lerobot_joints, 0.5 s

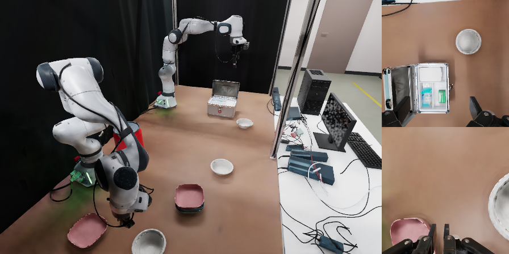R joints -29 11 -5 -131 -4 121 -99, 347 -777 113, -33 14 -93, 86 -36 -36, 15. L joints 2 8 -11 -83 4 96 -6, 620 462 466, 8 3 -100, -4 -100 -3, 87. Camera 782 -1179 875, -27 82 -51, 95 31 0
{"right_j1.pos": -29.0, "right_j2.pos": 11.0, "right_j3.pos": -5.3, "right_j4.pos": -130.6, "right_j5.pos": -4.0, "right_j6.pos": 120.9, "right_j7.pos": -98.8, "right_grip.pos": 17, "left_j1.pos": 1.8, "left_j2.pos": 7.9, "left_j3.pos": -11.0, "left_j4.pos": -83.4, "left_j5.pos": 3.5, "left_j6.pos": 95.8, "left_j7.pos": -5.9, "left_grip.pos": 99}

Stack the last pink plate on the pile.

{"right_j1.pos": -33.7, "right_j2.pos": 8.7, "right_j3.pos": -9.3, "right_j4.pos": -138.2, "right_j5.pos": -12.6, "right_j6.pos": 128.4, "right_j7.pos": -112.7, "right_grip.pos": 16, "left_j1.pos": 1.8, "left_j2.pos": 7.9, "left_j3.pos": -11.0, "left_j4.pos": -83.4, "left_j5.pos": 3.5, "left_j6.pos": 95.8, "left_j7.pos": -5.9, "left_grip.pos": 99}
